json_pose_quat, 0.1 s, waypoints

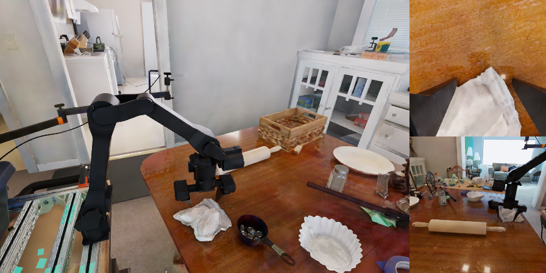R 322 12 21, 3 21 -98, 99 -12 0, 85. Camera 151 -478 524, 30 84 -46, 94 -33 1
{"arm": {"position": [0.322, 0.012, 0.021], "rotation": [0.069, -0.743, -0.660, -0.081], "gripper": 0.085}}

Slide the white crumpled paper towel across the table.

{"arm": {"position": [0.313, 0.005, 0.021], "rotation": [0.069, -0.726, -0.680, -0.076], "gripper": 0.086}}
